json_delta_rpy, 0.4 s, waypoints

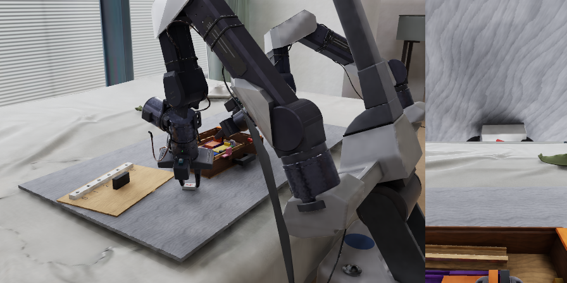R 381 -26 63, 79 -4 -61, -5 -100 0, 16. L 287 246 37, 18 -34 -92, 87 49 -1, 29. Camera -256 941 436, 54 -78 -32, -82 -57 0

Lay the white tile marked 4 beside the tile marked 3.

{"right": {"position": {"x": 0.2, "y": 0.2, "z": 0.3}, "rotation": {"roll": 0.1, "pitch": -0.1, "yaw": 0.0}, "grip": 0.00}, "left": {"position": {"x": 9.5, "y": -17.3, "z": 61.4}, "rotation": {"roll": 0.1, "pitch": -0.1, "yaw": -5.1}, "grip": 0.00}}
